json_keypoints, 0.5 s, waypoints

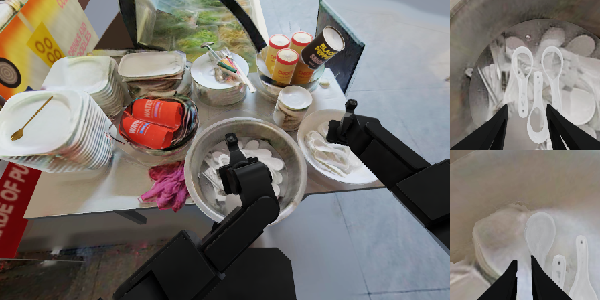R 611 -353 46, 39 -10 -92, -25 -97 0, 14. L 450 1 111, 47 14 -87, 32 -95 2, 45. Base. Camera 220 28 638, 50 0 -87, 0 -100 -1
{"right": {"points": [563.9, -341.4, 155.8, 614.9, -337.0, 45.9, 606.3, -369.8, 45.8]}, "left": {"points": [393.9, -15.7, 215.6, 460.3, -29.4, 111.4, 439.7, 32.2, 110.4]}, "base": [0.0, 0.0, 0.000]}

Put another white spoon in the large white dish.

{"right": {"points": [563.8, -341.0, 155.3, 613.0, -343.4, 45.5, 608.0, -362.7, 45.4]}, "left": {"points": [393.6, -12.0, 176.3, 451.5, -25.5, 67.0, 428.8, 35.9, 67.0]}}
